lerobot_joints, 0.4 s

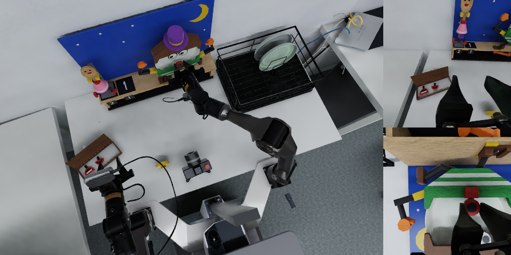R joints 39 111 -88 -81 32 -86, 506 -37 247, 93 7 -36, -6 100 2, 29. L joints 3 28 -32 0 35 1, 214 306 264, 89 4 -46, 4 -100 -1, 53. Camera 23 72 1080, 26 -8 -96, -32 -95 0
{"right_j1.pos": 38.6, "right_j2.pos": 110.8, "right_j3.pos": -88.2, "right_j4.pos": -80.7, "right_j5.pos": 32.3, "right_j6.pos": -85.9, "right_grip.pos": 28, "left_j1.pos": 2.7, "left_j2.pos": 28.0, "left_j3.pos": -31.6, "left_j4.pos": -0.4, "left_j5.pos": 35.0, "left_j6.pos": 0.5, "left_grip.pos": 52}

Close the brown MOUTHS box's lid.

{"right_j1.pos": 39.3, "right_j2.pos": 108.8, "right_j3.pos": -86.0, "right_j4.pos": -81.0, "right_j5.pos": 32.5, "right_j6.pos": -85.4, "right_grip.pos": 52, "left_j1.pos": 12.5, "left_j2.pos": 42.1, "left_j3.pos": -43.2, "left_j4.pos": -5.2, "left_j5.pos": 41.3, "left_j6.pos": 5.5, "left_grip.pos": 35}
